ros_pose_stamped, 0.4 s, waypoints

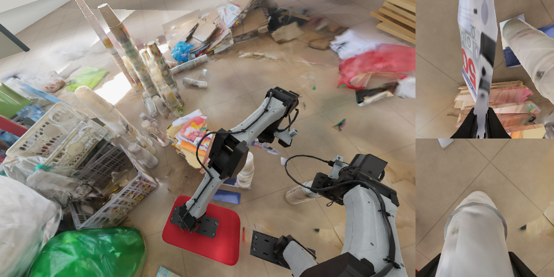R 244 -269 326, 25 -3 -97, -24 -97 -3, 47. L 393 -40 339, -5 12 -99, -99 16 6, 8. Camera 35 -1 964, 43 28 -86, 29 -94 -16
right_pose: {position: {x: 0.2441, y: -0.2694, z: 0.3259}, orientation: {x: -0.984, y: 0.122, z: -0.127, w: 0.001}}
right_gripper: {position: 0.0475}
left_pose: {position: {x: 0.3929, y: -0.0396, z: 0.3391}, orientation: {x: -0.647, y: 0.760, z: 0.059, w: 0.020}}
left_gripper: {position: 0.0084}

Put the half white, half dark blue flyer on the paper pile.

right_pose: {position: {x: 0.2738, y: -0.2571, z: 0.3178}, orientation: {x: -0.981, y: 0.146, z: -0.129, w: -0.011}}
right_gripper: {position: 0.0301}
left_pose: {position: {x: 0.4155, y: 0.0227, z: 0.3773}, orientation: {x: -0.664, y: 0.745, z: 0.034, w: 0.040}}
left_gripper: {position: 0.0000}
